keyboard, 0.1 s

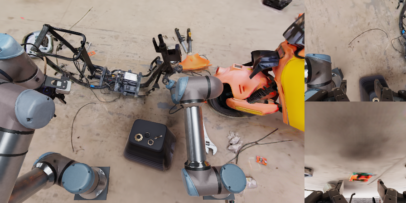R 407 1169 737, 85 53 -6, 7 0 100, 69. L -360 590 319, 0 100 0, 40 0 92, 57. Camera 1201, 2 86 51, 100 -2 0

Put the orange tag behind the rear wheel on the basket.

R> d7 f5 w1
